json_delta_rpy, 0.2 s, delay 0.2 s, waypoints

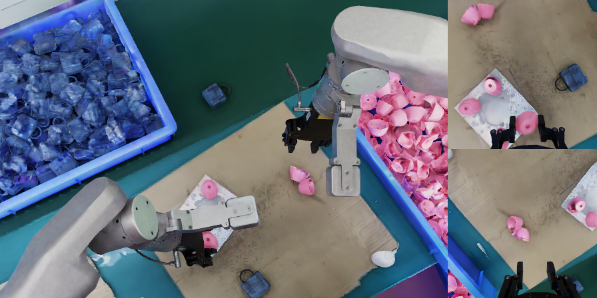R 384 -233 127, -5 20 -98, 41 90 16, 34. L 324 -19 62, -12 -41 -91, -96 27 1, 32. Camera 169 26 1011, 29 -14 -95, -45 -89 0

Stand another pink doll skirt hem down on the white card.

{"right": {"position": {"x": -2.1, "y": -0.6, "z": -1.2}, "rotation": {"roll": -0.4, "pitch": 0.3, "yaw": 0.5}}, "left": {"position": {"x": 1.5, "y": 1.2, "z": -1.3}, "rotation": {"roll": 0.1, "pitch": -0.5, "yaw": 0.2}, "grip": 0.32}}
